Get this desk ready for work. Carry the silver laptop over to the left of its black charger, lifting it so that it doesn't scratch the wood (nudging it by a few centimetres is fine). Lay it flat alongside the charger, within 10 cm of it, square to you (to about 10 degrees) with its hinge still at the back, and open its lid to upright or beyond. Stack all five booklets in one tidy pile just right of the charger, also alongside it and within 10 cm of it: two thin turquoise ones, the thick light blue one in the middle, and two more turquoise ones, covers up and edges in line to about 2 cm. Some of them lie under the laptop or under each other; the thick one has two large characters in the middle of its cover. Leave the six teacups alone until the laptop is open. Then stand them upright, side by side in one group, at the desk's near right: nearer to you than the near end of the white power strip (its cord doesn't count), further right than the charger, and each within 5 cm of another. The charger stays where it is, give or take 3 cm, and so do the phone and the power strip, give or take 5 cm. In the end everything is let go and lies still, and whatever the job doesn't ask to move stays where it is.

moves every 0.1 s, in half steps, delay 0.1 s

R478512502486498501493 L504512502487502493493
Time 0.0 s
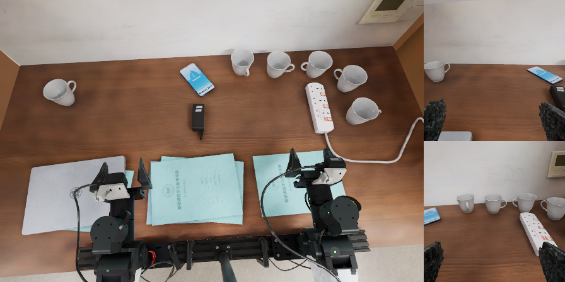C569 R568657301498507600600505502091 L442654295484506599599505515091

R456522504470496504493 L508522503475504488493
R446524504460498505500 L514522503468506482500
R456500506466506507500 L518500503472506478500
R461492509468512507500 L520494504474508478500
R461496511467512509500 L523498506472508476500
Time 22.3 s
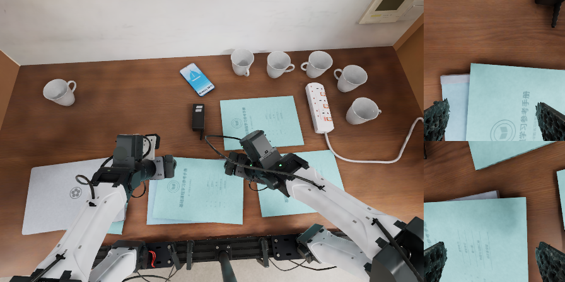C569 R520684294465591524590539482084 L462683301522590537597478497084

R502480506508502501500 L498492494
R502480506506502502500 L498492496
R502484506506502502500 L498494498
R502492504
R502496502
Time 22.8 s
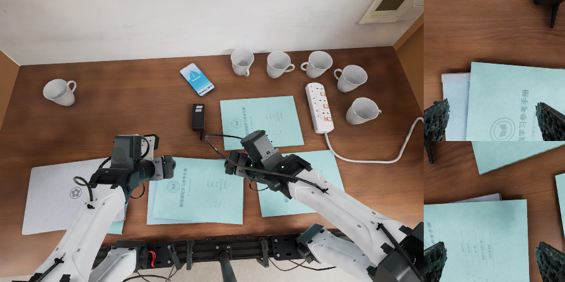C569 R521681295465590527590541482084 L462682301523590537597477498084

hold
hold
hold
R496520500 L506516500
R494538500 L510530499
R496544498 L510532501
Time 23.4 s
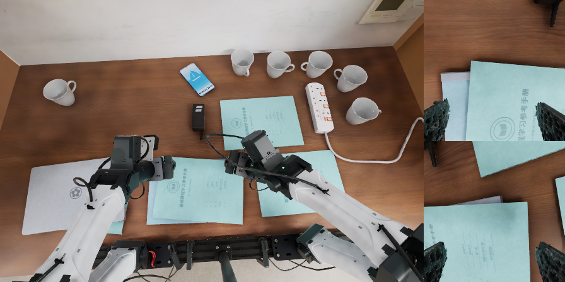C569 R520682296463588530589543483084 L462684300523590538597476498084

R500550494494500496500 L510534501
R500546494494500496500 L510534501
R500542496 L510534499
R500540494 L508530499
R500534494 L506526500
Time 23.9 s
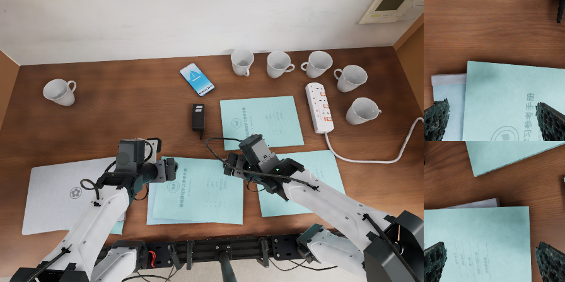C569 R519689296464589529589542482084 L463689300524589538597475497084

R502532494 L504524500
R502530496 L502524500
R502532496 L502526500
R502530496 L502524500
R502524494 L502520500
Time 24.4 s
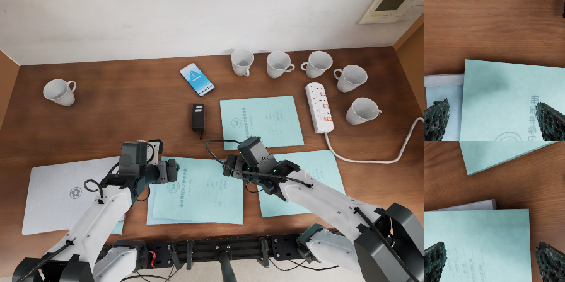C569 R519692296464589529589542482084 L464692300524589538597475498084

R502518494 L502514502
R502516496 L502510502
R502516496 L502510502
R502514496 L500508502
R502512496 L500508502
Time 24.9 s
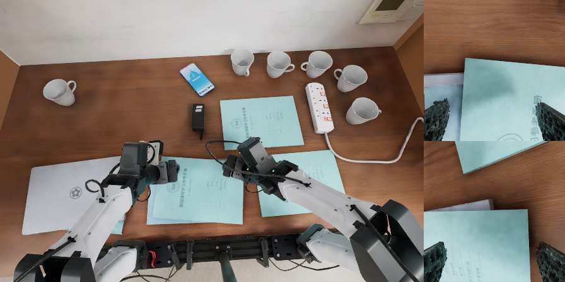C569 R519694296465589528589541482084 L464693300524590538597475498084

R500506498 L500508502
L500504502
hold
hold
hold
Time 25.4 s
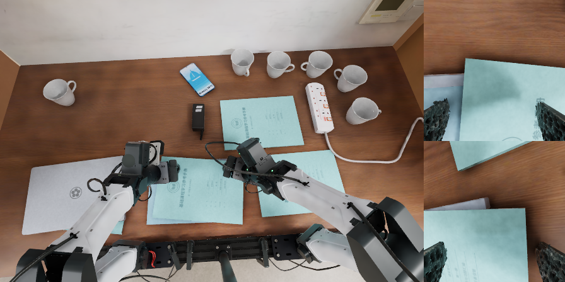C569 R519695296465590527590541482084 L464694300522590537597476499084

L500502500
L500504500
L502504500
L502504498
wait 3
R492500501 L506502498
R482500501 L512500497
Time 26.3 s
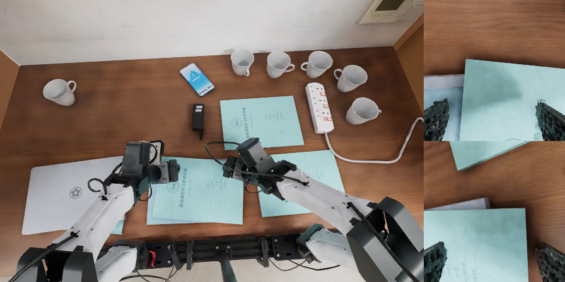C569 R519695295465590527590540482084 L464694301522590538597477499084

R474494502500500504500 L524498496498504496500
R466488505501498508500 L530496494497504492500
R460482505499496512500 L538492493497508486500
R456478504497496514500 L546490492497510482500
R452474504497494516500 L545490490496510480500
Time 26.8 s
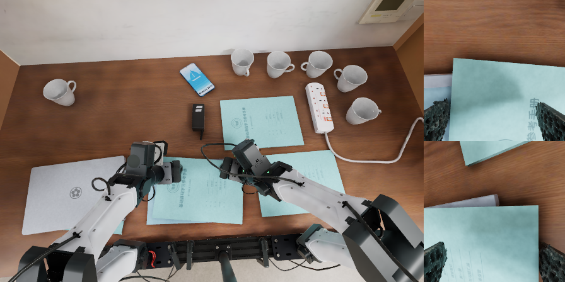C569 R517695295465589528590540483084 L466694300522590537597478498084

R452474504497494518500 L545490490496510480500
R448470502498492520500 L551488490496512476500
R442468503498492522500 L555486490496514474500
R438464501498490524500 L561486487496516472500
R432462501496488526500 L567484487495518468500
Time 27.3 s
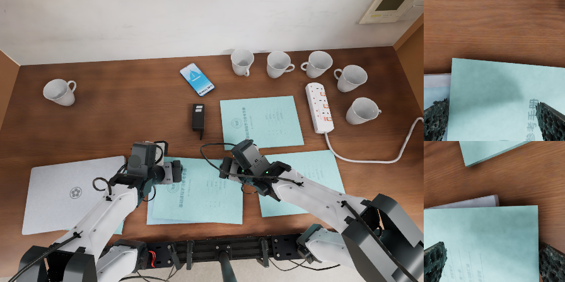C569 R517695295466590528590540483084 L466694300520590538598478498084

R428460500496488530500 L571484484495518466500
R426458500496488530500 L573484484495520466500
R426458500496488530500 L573484484495520466500
R426458500496486530500 L573482484495520466500
R426458500496486530500 L573484482495520466500
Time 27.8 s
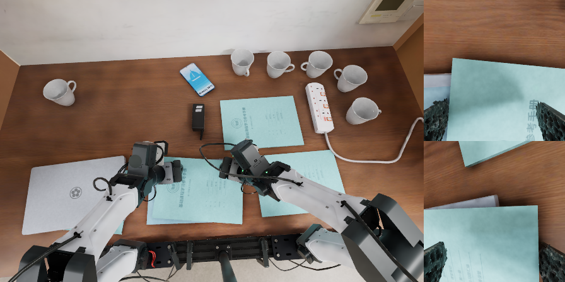C569 R517695295466590529590539482084 L466694300520590538598479499084

R426458500496486530500 L573484482495522466500
R426458500496486530500 L573482482495522464500
R426458500496486530500 L573482482495522464500
R426458500496486530500 L573482484495522464500
R426458500496486530500 L573482482495522464500
R426436500496486530500 L573468486495522464500
R426416502496486530500 L573452488495522464500
R426394504499486532500 L573438490497522464500
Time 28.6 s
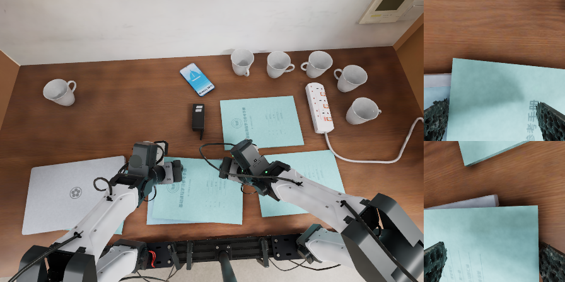C569 R517695294468591525591537482084 L467694299520591536598478499084

R425376514503488536500 L572422500501520466500
R443370537507488538500 L592414525507518465500
R462372555509486539500 L614412545509516467500
R479390568511482541500 L633422554507514465500
R484406570511476541500 L638440549501512466500
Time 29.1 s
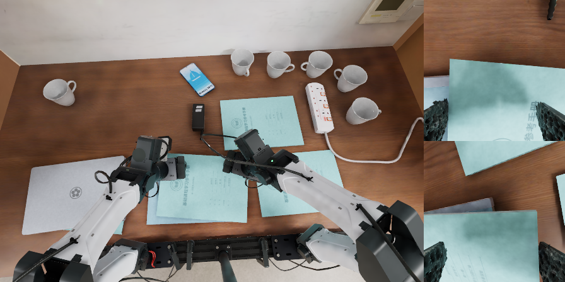C569 R523687299470593524591535477084 L473687304520591537598479498084

R477416560511470541500 L634452539497510466500
R475424562511468541500 L636452543499510466500
R477434560507466540500 L640448549501510466500
R476438554507468540500 L640446549501510466500
R474442556507468540500 L641444553503510466500
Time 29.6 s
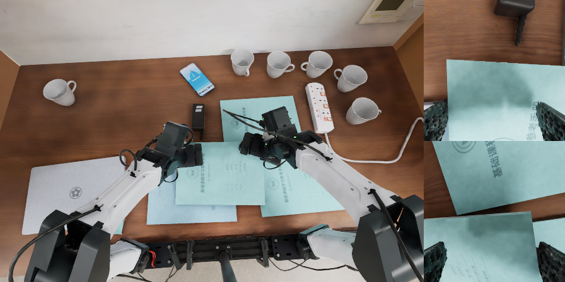C569 R536684312468592525591537480084 L485688313518592535598480502085

R473444558507468540500 L643442555503512466500
R466446555507468540500 L636444549503512466500
R464450557507468542500 L636444549503514466500
R463452561507468542500 L641446551501514466500
R456454554507470542500 L634448545501516466500
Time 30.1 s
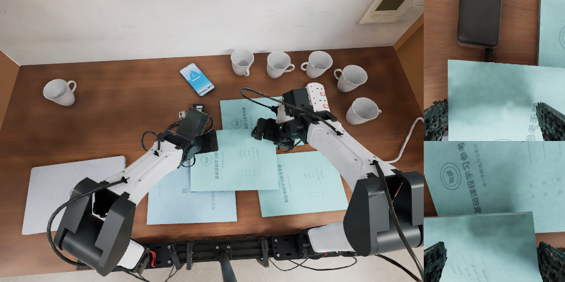C569 R547684324467592523592537484084 L496688324516591537598480506085

R454454556507472542500 L636448545501516466500
R455456560507472542500 L638450549501516466500
R448456554507474542500 L634448541503516466500
R446460556507476542500 L636450541501518466500
R447462562505476542500 L638450545501518468500
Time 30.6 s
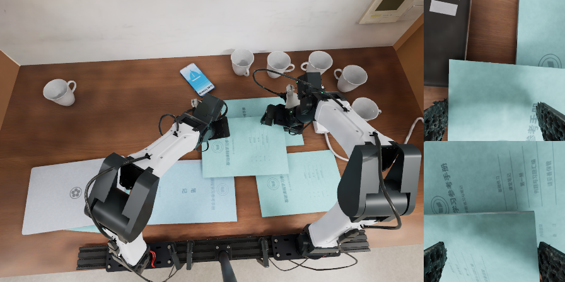C569 R555685336466592521592537488084 L504689335515592537598480509085

R438460547508478544500 L631448534503518466500
R428460528508478544500 L620446514503520466500
R431460536505478542500 L624446520501520468500
R441462561505478542500 L640448541501520468500
R436464549507480542500 L635450529503520466500
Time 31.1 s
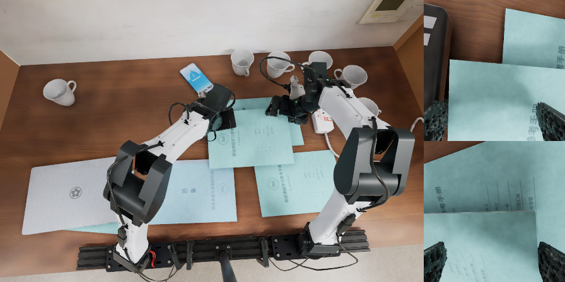C569 R561686346466592521592537489084 L510690345514592537597481511085

R426464528507480542500 L625450510503522466500
R424460530505480542500 L625448510503520468500
R429460544505480542500 L634448521503520468500
R429466546505480542500 L638450523503520468500
R425468536506480544500 L633450511501522468500
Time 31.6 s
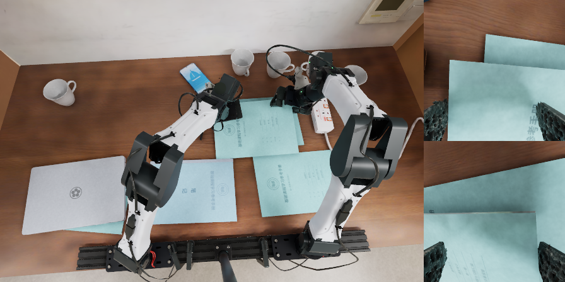C569 R566688354465592521592537491084 L516691353514591538597480512085

R420464531506480544500 L629448506501522466500
R416462525506480544500 L625446502501522466500
R414460523507482542500 L624446496501522466500
R411460519507482542500 L622446492501522466500
R411462517505482542500 L622448490501522466500
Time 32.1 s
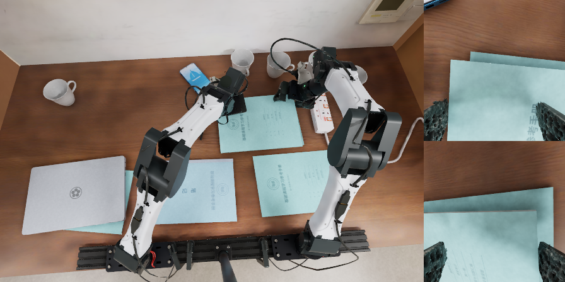C569 R569689360465591521592538492084 L519692358514591538597480513085

R411462517503482542500 L624448490501524468500
R411464517503482542500 L623448488501524468500
R407464512505482542500 L619448484501524468500
R404462506505482542500 L617448479501524468500
R402460502505482542500 L614446475501524468500
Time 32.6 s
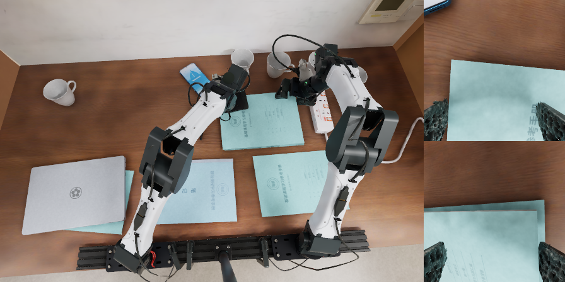C569 R570689362465591520592537493084 L520692360513591538597480513085

R400460502505484542500 L612446473501524468500
R400460502505484542500 L612448473501524468500
R400462500503484542500 L612448473501524468500
R400462500503484542500 L612448473501524468500
R400462500503484542500 L612448473501524468500
R400460500503484542500 L612448473501524468500
R402474500503484542500 L614458473501524468500
R406484500503484542500 L616464473501524468500
R406488498503484542500 L616468471501524468500
R405496494499484542500 L616476469499524468500
R403498488497484542500 L614480465498524470500
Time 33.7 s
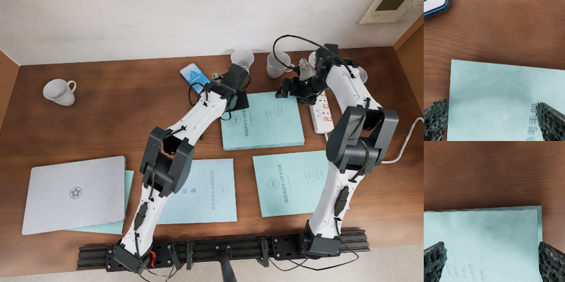C569 R571690363465591522593537493084 L521692361514590540597479513085

R401500488497484542500 L613486461496524470500
R399494488499482542500 L611486461496526470500
R399492488499482542500 L609488459496526470500
R397492488499482542500 L609492459494526470500
R397494488497484542500 L607494457494526470500
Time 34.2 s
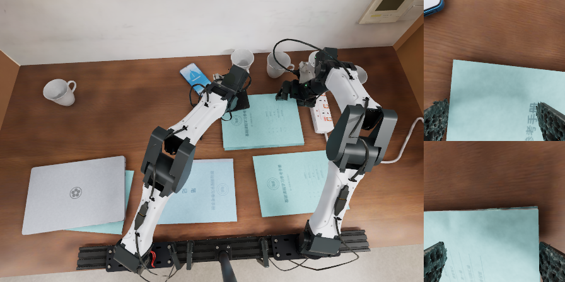C569 R572694363465591522593537493084 L522694362515590541597479513085

R397490488497484542500 L609490457494526470500
R397484488499484542500 L607486457494526472500
R397484488499484542500 L607482457494526472500
R397484488497484542500 L607482457494526470500
R395484488497484542500 L607482457494526470500
R395484488499484542500 L607482457494526472500
R397484488499484542500 L609482457494526472500
R397484488497484542500 L607482457494526470500
R415486491499486536500 L587484463494520476500
R437488493498488530500 L566488469495516482500
R455490496500492524500 L546490476495512486500
R474490498501494518500 L527492482495510492500
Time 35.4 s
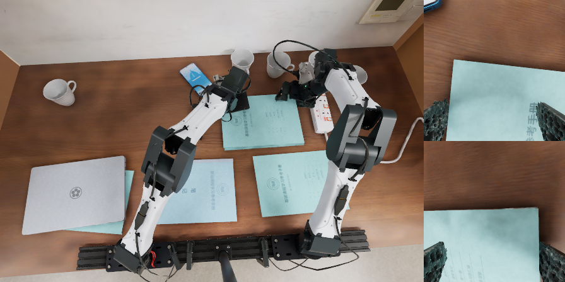C569 R572694363465591522592537493084 L522695362515590541597479513085

R492494501501496514500 L509492489498506496500
R510494501501498508500 L492494495498502500500
R520484502501498508500 L481484493
R528472504501498508500 L476466498
R516442497504498506500 L465432487
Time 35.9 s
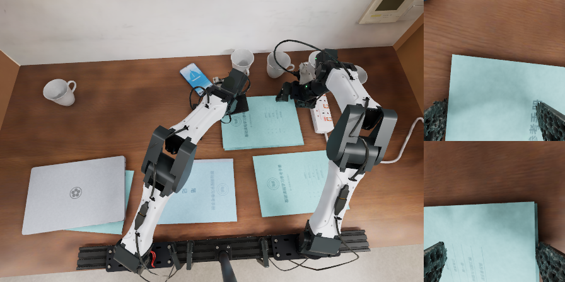C569 R573694361463591519592539492084 L521697360514591539597480512084

R501414490508498503500 L456404475
R472418470508498503500 L441402467504502496500
R453418460514498501500 L435408463509502493500
R440428449512500499500 L432430455509502493500
R451446460508500499500 L449452466506502496500
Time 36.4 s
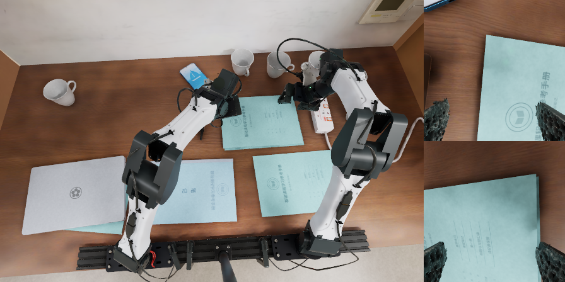C569 R569686354463591519592538494084 L511688350514591538597480512084

R454458458 L449458464
R454464452506504498500 L447458460506504496500
R449462442504506496500 L436452451506504496500
R459456459506504498500 L449448470508504495500
R459458461506506498500 L451452470510504495500
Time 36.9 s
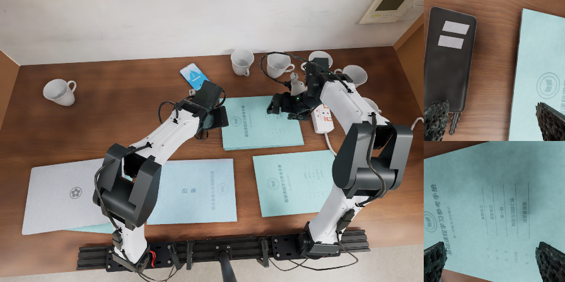C569 R558684343465592518593536495084 L500686340514592536597480512084

R456466453506506498500 L449460460508504495500
R449468442504506498500 L438466447506504496500
R458468457506506500500 L451462468508502495500
R461470459506506500500 L453464468508504495500
R458474453506508498500 L449470460506504496500
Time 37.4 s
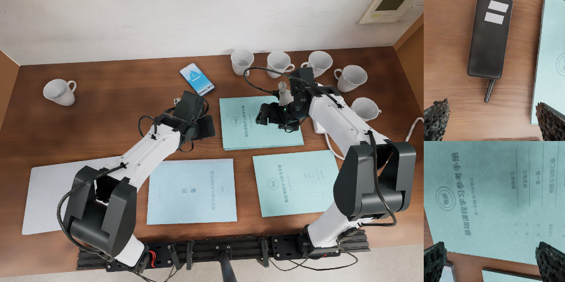C569 R548682333467592519594534494084 L491683330516591538597479512084

R447476442504506498500 L438474447506504498500
R459474459504506500500 L453472466508504497500
R461478459504508500500 L455474466508504497500
R458484453506508498500 L451480460506506496500
R449486442504508498500 L440484447506504496500
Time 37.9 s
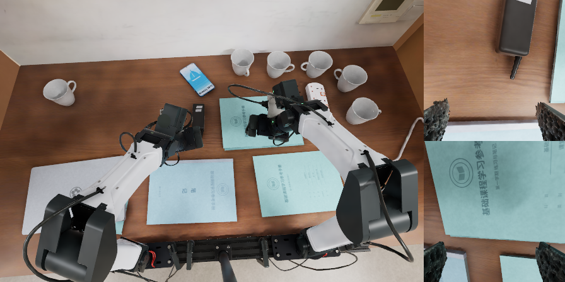C569 R538683322470594519595531494084 L479683320516592537597478512084

R461482459504508498500 L455480464506504496500
R465484461504510498500 L457482463506506498500
R460490455504510498500 L452488456506506498500
R449492444504508498500 L441492443504506498500
R463488461506508500500 L456490457504506498500
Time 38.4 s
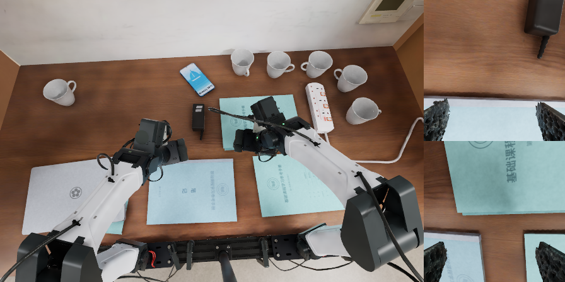C569 R526683310473594519596529495084 L468683309517591538597477512084

R467488463506510500500 L461492459504508498500
R467490465504510500500 L460496457504508498500
R465490461504510500500 L458496453504508498500
R469490468504510500500 L467492463504508498500
R478488478504510500500 L476492472504508498500
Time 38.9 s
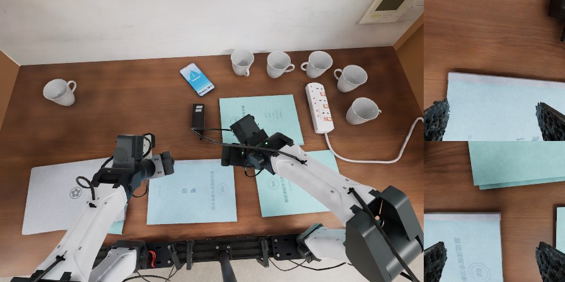C569 R518685301475595519596526494084 L459683301517591539597477512084

R485486485504508502500 L482492475504508498500
R487486489506508502500 L484494479502508498500
R489486489506506502500 L486494481502506498500
R489486491504506502500 L489494483502506498500
R491486493504506502500 L489492483504504498500
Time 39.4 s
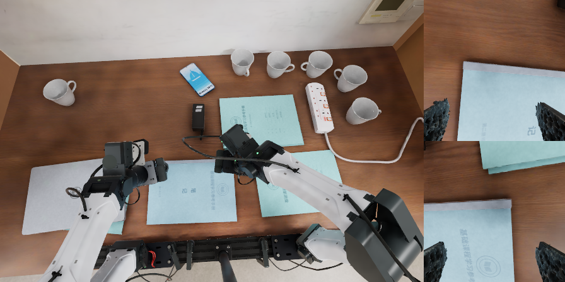C569 R514685297477595520597525493084 L456684297518591538597476510084

R489486493504504502500 L489492485504504498500
R489486491504504502500 L489492485
R494486495504504504500 L493494489
R498486500504504504500 L495492492
R502486502504504504500 L500492494
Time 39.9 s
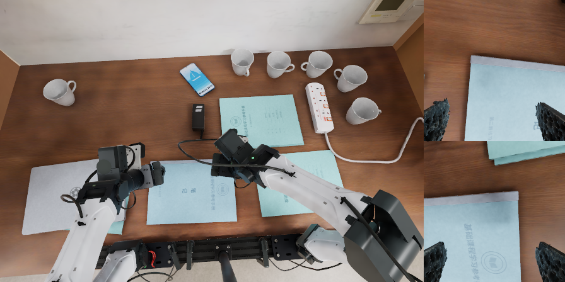C569 R513686295477595520597525492084 L454684295518590539597476509084

R500484504504504504500 L500492496
R500484504504502504500 L500492496
R500482504504502504500 L500492496
R500486502 L500494498
R502492502 L500496500
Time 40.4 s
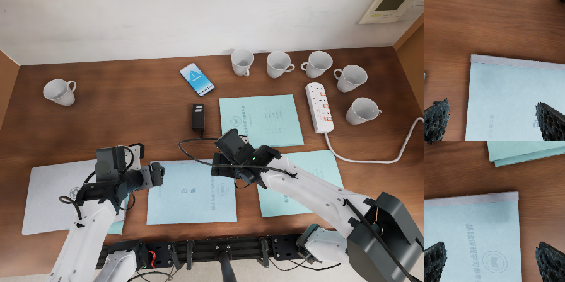C569 R512684295476595522596526491084 L453683295519590539597475508084

hold
hold
hold
hold
R496522498 L504520500
R492540499 L508538499
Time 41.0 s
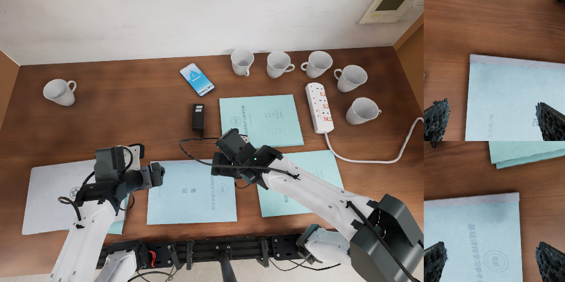C569 R512684296476594523596527491084 L454683295520590540597475508084

R492544499 L510542497
R494550495496500494500 L510542497
R495548492496500494500 L508538499
R496546494496500494500 L508536499
R500540494496500496500 L506532498
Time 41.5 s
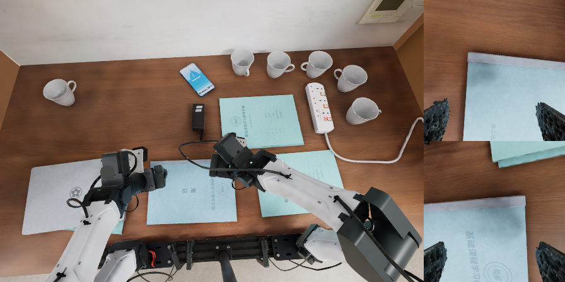C569 R511690296475594524596528491084 L455690294521589541596474508084

R500536494 L504526500
R500534494496498496500 L502524500
R500534494496498496500 L502524500
R500536494496498494500 L502526498
R500534494496498494500 L502524498
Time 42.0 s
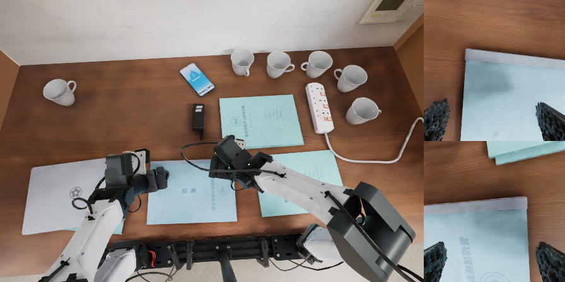C569 R510694296475594524596528491084 L455694294521589541596474508084

R500528494496498496500 L500518498
R502522494 L500512500
R502518494 L500508502
R500516496 L500508502
R500516496 L500508502
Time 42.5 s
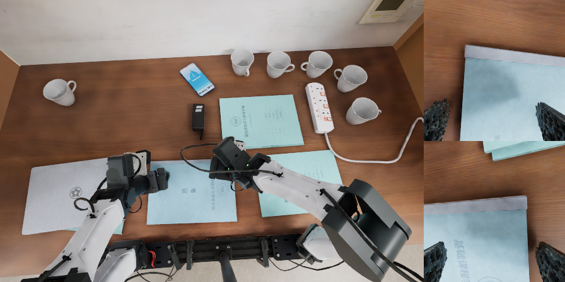C569 R510696296475594524596527491084 L455696294521589540596474508084

R500514496 L500508502
R500512496 L500506500
R498508498 L500504498
R498504498 L500504498
R498504498 L500504498
